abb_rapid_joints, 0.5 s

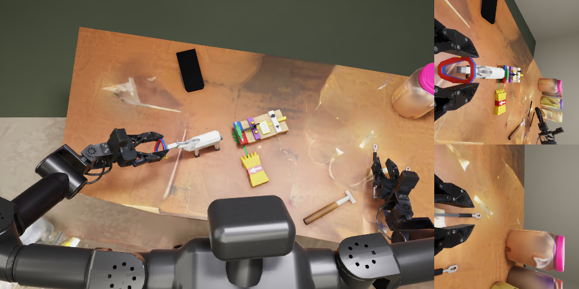R joints -72 -81 150 -92 -96 -56 -12, 370 -562 67, 86 -15 -50, -17 -99 0, 32. L joints -99 85 -134 -107 56 -14 -31, 400 225 183, 34 -79 -51, -92 -38 -1, 49. Camera 13 58 1315, 32 -1 -95, -1 -100 1
T_ROB_R: MoveAbsJ [-71.7,-81.4,149.9,-92.1,-96.2,-55.8,-12.0], vmax, fine, tool0;
T_ROB_R: g_MoveTo 32.1;
T_ROB_L: MoveAbsJ [-98.9,84.6,-134.1,-106.9,56.4,-14.4,-30.9], vmax, fine, tool0;
T_ROB_L: g_MoveTo 48.6;

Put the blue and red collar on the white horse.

T_ROB_R: g_MoveTo 32.3;
T_ROB_L: MoveAbsJ [-96.8,79.8,-134.3,-100.1,58.4,-20.9,-35.9], vmax, fine, tool0;
T_ROB_L: g_MoveTo 6.4;
